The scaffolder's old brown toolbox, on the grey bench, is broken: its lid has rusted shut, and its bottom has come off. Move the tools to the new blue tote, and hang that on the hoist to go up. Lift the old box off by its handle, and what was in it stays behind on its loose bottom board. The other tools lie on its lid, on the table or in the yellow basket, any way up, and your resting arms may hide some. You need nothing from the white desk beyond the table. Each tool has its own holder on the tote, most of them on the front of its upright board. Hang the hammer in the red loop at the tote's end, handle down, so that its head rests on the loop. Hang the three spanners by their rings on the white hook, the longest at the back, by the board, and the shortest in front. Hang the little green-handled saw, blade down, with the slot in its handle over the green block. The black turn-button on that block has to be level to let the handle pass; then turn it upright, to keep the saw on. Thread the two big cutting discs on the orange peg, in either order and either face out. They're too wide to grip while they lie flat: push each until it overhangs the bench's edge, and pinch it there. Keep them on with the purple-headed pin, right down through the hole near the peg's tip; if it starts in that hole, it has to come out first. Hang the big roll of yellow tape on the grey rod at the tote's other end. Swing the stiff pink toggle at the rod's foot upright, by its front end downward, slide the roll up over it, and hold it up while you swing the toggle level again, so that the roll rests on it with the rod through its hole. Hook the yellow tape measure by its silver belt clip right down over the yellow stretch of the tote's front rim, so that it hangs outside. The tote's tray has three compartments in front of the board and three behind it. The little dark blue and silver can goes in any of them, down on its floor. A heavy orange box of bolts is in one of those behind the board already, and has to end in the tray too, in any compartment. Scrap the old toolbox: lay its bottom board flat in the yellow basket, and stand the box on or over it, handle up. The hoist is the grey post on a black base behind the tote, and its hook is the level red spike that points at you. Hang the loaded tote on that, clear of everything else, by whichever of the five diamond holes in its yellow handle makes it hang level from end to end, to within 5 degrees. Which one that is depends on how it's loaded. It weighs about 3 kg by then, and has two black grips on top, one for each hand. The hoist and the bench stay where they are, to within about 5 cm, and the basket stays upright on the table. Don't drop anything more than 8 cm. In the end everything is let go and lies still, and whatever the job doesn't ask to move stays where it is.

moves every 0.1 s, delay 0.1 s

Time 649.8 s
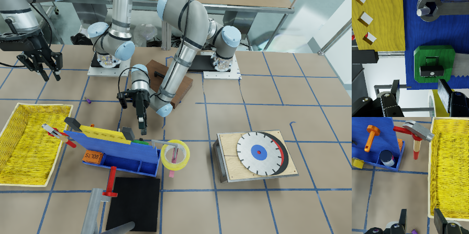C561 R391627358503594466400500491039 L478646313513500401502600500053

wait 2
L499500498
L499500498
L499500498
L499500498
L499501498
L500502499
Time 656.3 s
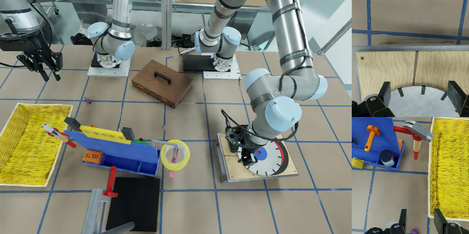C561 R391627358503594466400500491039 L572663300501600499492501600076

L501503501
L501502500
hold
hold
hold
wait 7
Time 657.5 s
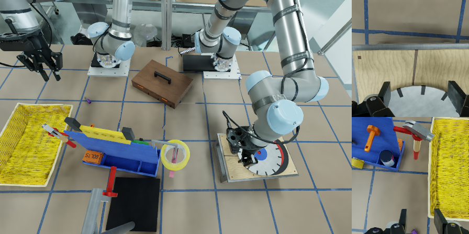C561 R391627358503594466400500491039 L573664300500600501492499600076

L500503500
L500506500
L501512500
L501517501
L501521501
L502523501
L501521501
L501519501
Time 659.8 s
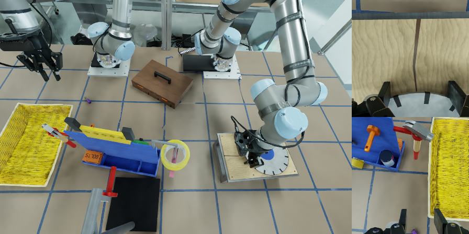C561 R391627358503594466400500491039 L583673301500600501492499600076

L502499501
L500495500
L497491500
L502486495499508500500
L506481490499516500500
L512479485499524500500
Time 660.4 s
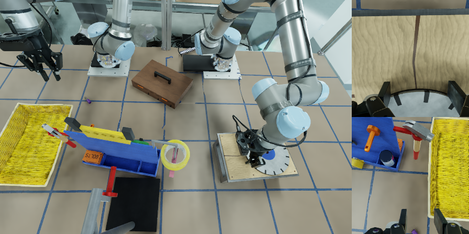C561 R391627358503594466400500491039 L584672300500600501494499600076

L516477482500528500500
L519478480500531500500
L520479480500533500500
L519481480500532500500
L519484481500530500500
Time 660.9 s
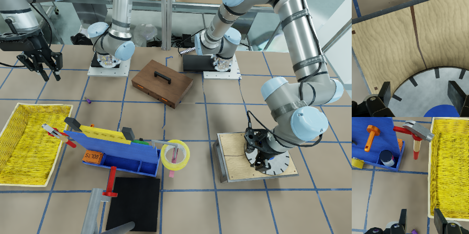C561 R391627358503594466400500491039 L589665295500600500522500597076

L516488484500526500500
L516491484500525500500
L516494484500525500500
L514496486500522500500
L514499486500523500500
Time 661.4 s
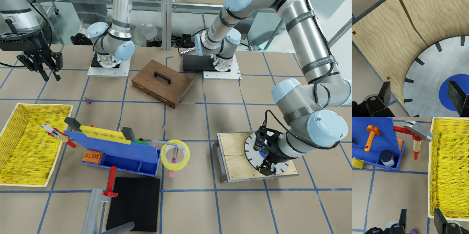C561 R391627358503594466400500491039 L594661290500600500549500587076

L515501485500524500500
L513502487500522500500
L514503486500523500500
L515503485500524500500
L513503486500521500500
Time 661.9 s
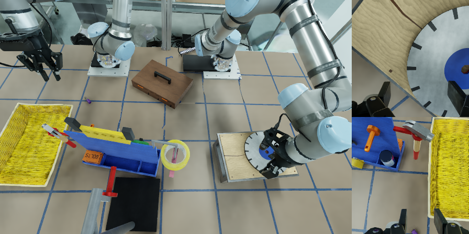C561 R391627358503594466400500491039 L598661286500600500568500573076

L514503486500522500500
L514503486500523500500
L513503486500522500500
L513503487500521500500
L512503487500520500500
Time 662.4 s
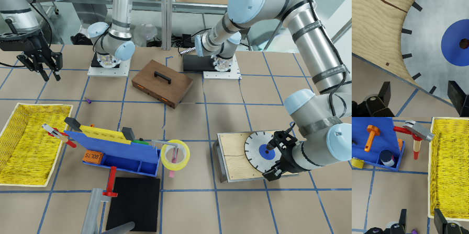C561 R391627358503594466400500491039 L602662282500600500583500555076

L512503488500519500500
L511502489501517500500
L510502490501516500500
L509502491501514500500
L508502492500513500500
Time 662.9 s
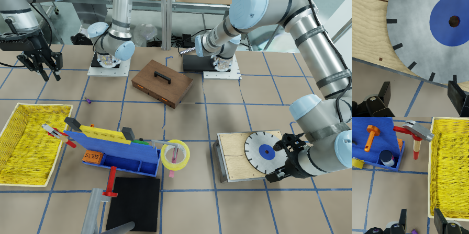C561 R391627358503594466400500491039 L605663278500600500592500538076

L508502492500512500500
L507502493500511500500
L506502494500510500500
L505502495500508500500
L505501495500507500500
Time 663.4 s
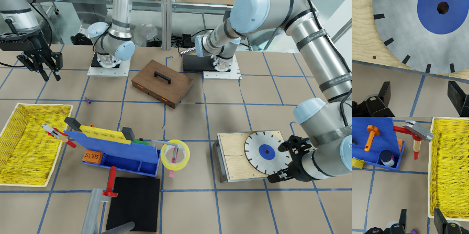C561 R391627358503594466400500491039 L608663276500600500596500526076

L504501495500507500500
L504501496500506500500
L504501496500506500500
L503501496500505500500
L503501497500505500500
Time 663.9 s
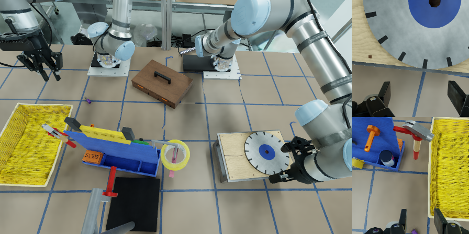C561 R391627358503594466400500491039 L609663275500600500598500520076

L503501497500505500500
L503501497500505500500
L503502497500505500500
L503502497500505500500
L503502497500505500500
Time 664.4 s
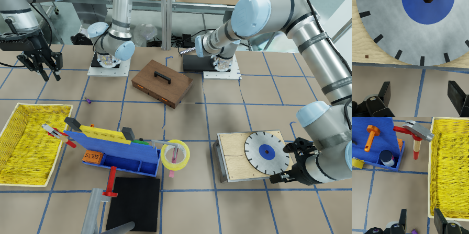C561 R391627358503594466400500491039 L610663274500600500599500514076

L503501497500505500500
L503501497500504500500
L503501497500504500500
L502501498
L501501498
